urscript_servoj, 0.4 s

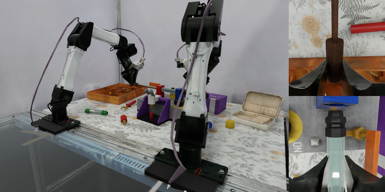R joints 9 98 74 -41 -33 -73, 381 -180 129, 28 59 -75, 96 -11 28, 21. L joints -7 115 100 -61 27 91, 434 213 126, 18 -44 -88, -96 13 -26, 20. Camera -482 -471 350, 81 53 -26, 55 -84 -1
servoj([0.1501, 1.7024, 1.2828, -0.7169, -0.5740, -1.2732]) # right
rq_move(197) # right
servoj([-0.1207, 2.0064, 1.7416, -1.0666, 0.4652, 1.5860]) # left
rq_move(200) # left

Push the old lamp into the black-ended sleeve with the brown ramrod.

servoj([0.1483, 1.7162, 1.2848, -0.7165, -0.5533, -1.2579]) # right
rq_move(255) # right
servoj([-0.1207, 2.0064, 1.7416, -1.0649, 0.4653, 1.5858]) # left
rq_move(255) # left
